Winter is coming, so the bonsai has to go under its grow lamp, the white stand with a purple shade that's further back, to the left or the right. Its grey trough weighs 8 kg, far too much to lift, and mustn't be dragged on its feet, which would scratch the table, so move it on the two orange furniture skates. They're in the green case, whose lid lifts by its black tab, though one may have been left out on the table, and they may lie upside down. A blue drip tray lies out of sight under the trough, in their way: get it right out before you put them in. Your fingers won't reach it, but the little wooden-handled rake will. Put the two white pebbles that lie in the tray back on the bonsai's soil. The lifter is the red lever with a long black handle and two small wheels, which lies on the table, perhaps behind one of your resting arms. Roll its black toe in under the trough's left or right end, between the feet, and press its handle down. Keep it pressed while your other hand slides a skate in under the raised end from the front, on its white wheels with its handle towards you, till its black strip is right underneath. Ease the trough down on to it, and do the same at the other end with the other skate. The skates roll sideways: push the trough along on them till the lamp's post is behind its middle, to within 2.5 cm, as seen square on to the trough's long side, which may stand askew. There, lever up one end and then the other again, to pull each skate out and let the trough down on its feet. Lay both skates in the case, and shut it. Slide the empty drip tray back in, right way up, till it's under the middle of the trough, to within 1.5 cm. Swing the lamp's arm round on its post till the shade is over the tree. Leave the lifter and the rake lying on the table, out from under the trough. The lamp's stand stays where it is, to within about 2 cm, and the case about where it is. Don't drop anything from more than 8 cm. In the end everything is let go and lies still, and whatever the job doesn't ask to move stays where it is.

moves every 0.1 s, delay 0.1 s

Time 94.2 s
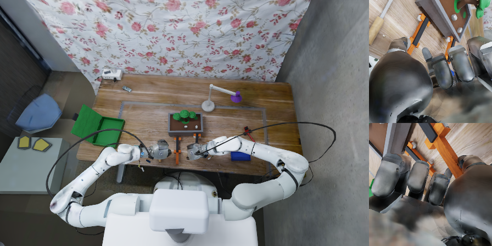C563 R513820357511599508599491487015e613728312 L463809365501580560599491510029e369749280

R494530499512495503490 L497499503e505513501
R495526493508496503490 L502496503
R497523491504498502490 L500497504
R498521496504499502490 L500499502
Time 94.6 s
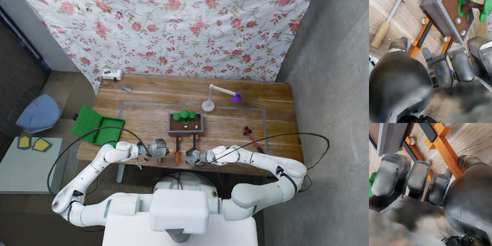C563 R512830357507597523599494492015e613735307 L461810366500581559599493510029e370751281

R499519497503499501490
R499516496502499501490 Le503507500
R498511497502499501490 Le503508499
R498509497 L500498502
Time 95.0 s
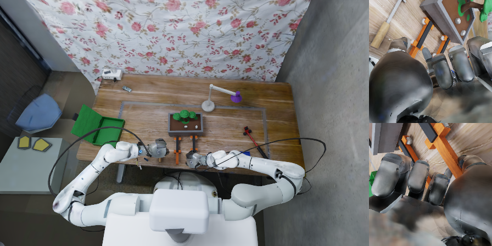C563 R511836357506596529600496493015e613738306 L461810366500581559599493510029e370752281

R498508497
R499508498
R499508498
R499509498
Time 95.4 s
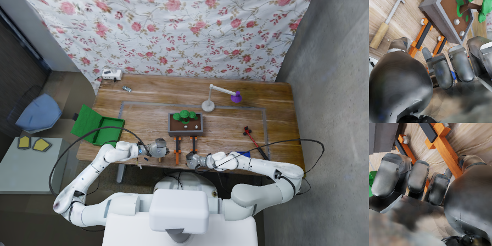C563 R511839357506595529600496493015e613740305 L461809367500581559599493510029e370752281

R498506498
R499503498499499501520
R499501499500499501520
R500500500500500500512
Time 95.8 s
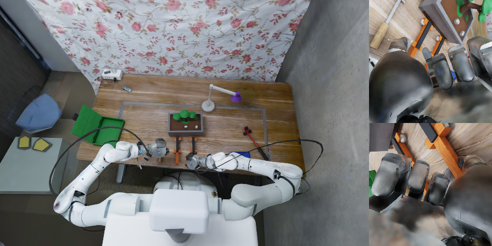C563 R511841357505596529600497493016e612741306 L461809366500581559599493510029e370753281

hold
hold
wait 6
R500485500
R500470501
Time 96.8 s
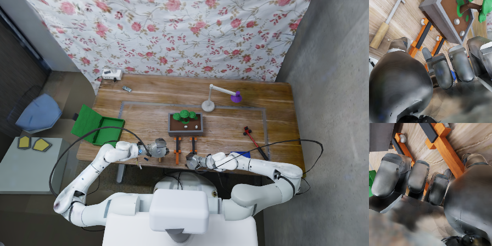C563 R511840356505596528600496493028e612740306 L461809366500581559599493510029e370753281

R499475505
R499483515503509498500
R498487520502517496500
R495488521503518498500
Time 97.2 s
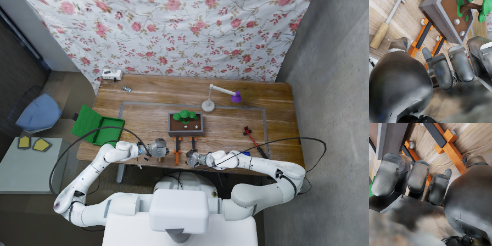C563 R512832359511595528599494484028e613738306 L461809367500581559599493510029e370753281

R498491521504518500500
R504495519503519501500
R507497518502519502500
R508499514502516502500 L514505497
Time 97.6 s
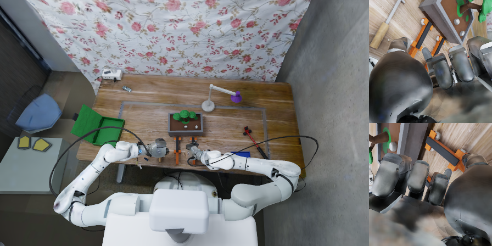C563 R513829368519594529591494458028e611742308 L461809367500581559599493510030e371753281

R508501512502513502500 L528509494500501499500
R509501511501512502500 L540510489500502497500
R506501507500508501500 L527506493
R508502507501508501500 L527506493
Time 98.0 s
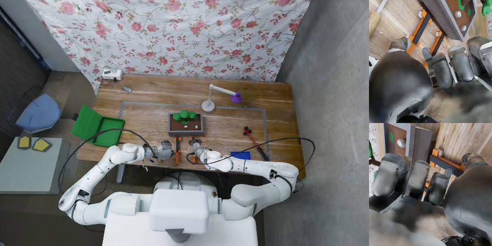C563 R517828373522594527581497442028e610745308 L470813364501581559599492510030e373758283

R511502510502511502500 L531508495
R514503511502513502500 L541509491
R508503507501508501500 L529504493
R509503506500508502505 L529505492
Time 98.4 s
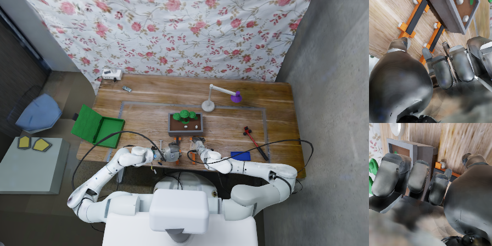C563 R521829377524593526573500431028e609747307 L480817362500581559599492510030e379765286

R514503509501511502505 L531509493
R517504511502513502500 L540510489
R510504506501508502500 L529505492
R511504505500508502500 L528506493
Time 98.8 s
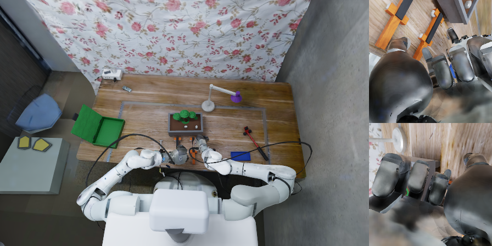C563 R527830380526594525562504422032e609749306 L491820359501581559599492510030e386773288

R516504509501511502500 L529512495
R520505511502513503500e499510492 L538514490
R512504506501508502500e500508493 L527508492
R514505504500508502500 L522513493
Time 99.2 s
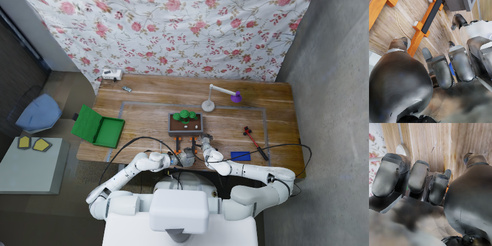C563 R532831383526594523552507415032e608751304 L500824358500580560599492510030e392779289

R519505508501512503500 L520523496499500501500
R522505509502513503500 L523527491
R527507510502515504500 L516515493
R531507511502518505500 L507504496
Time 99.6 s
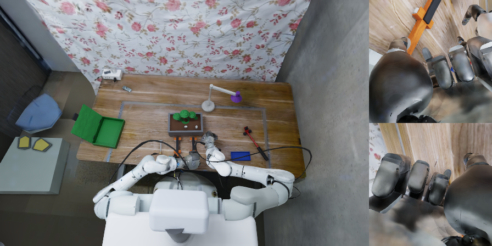C563 R540833386525594521536511407032e608753302 L508833356500581559599493510030e399783289

R521505507501511503500 L503499499
R520504507500511503500 L502499499
R529504510501516505500
R523502509502512503500
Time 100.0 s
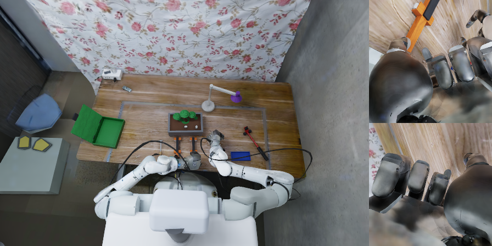C563 R550834389524596518517514402032e608755301 L509833355500581559599493510030e400783289

R522502507501511503500
R529503508501515506500
R523501507501511504500
R524500506501511503500
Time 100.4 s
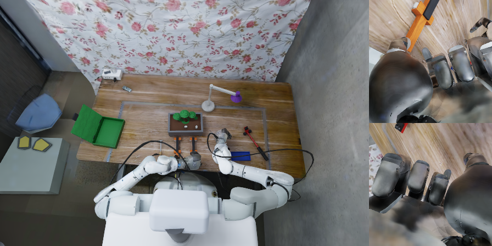C563 R560835391521597515498516401032e608755300 L509833355500581559599493510030e400783289

R530500507500516505500
R524499507501512504500
R524497506501511504500
R531498504499515506500
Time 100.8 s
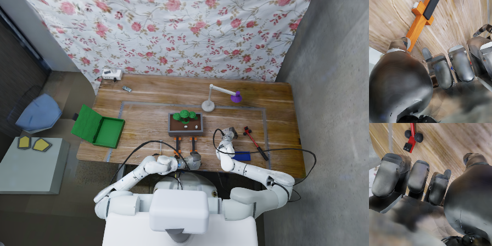C563 R569835393517598512480516403032e608755300 L509833355500581559599493510030e400783289

R526497505500511504500
R526494506501511504500e503501493
R532496502499515507500e504500491
R527497501500512505500
